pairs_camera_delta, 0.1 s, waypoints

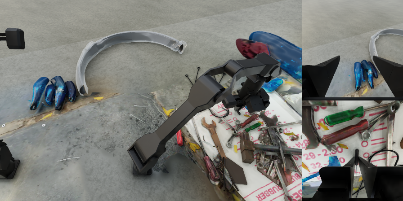R 367 34 823, -4 64 77, -98 14 -17, 6. L -500 -203 677, -3 -16 99, 100 0 3, 86. Camera 674, 1 -62 -78

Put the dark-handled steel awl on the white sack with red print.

R: position x=+0 y=+4 z=+3 rotation rx=+0.1 ry=+0.2 rz=+0.3 grip=-6 | L: position x=+0 y=+0 z=+0 grip=+1
